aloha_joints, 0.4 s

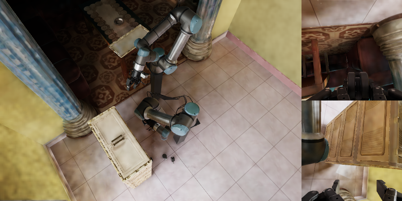R joints 103 -117 136 -145 -78 85, 361 -24 879, 52 33 -79, 75 27 61, 72. L joints 31 28 100 -299 -97 11, 297 3 326, 40 -90 -15, 91 38 16, 37. Camera 540 727 2162, -19 -41 -89, -91 42 0
[0.544, 0.494, 1.740, -5.224, -1.701, 0.185, 0.42, 1.794, -2.039, 2.373, -2.538, -1.368, 1.476, 0.82]

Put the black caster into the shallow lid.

[0.545, 0.491, 1.742, -5.224, -1.702, 0.187, 0.00, 1.736, -1.863, 2.370, -2.575, -1.304, 1.553, 0.82]
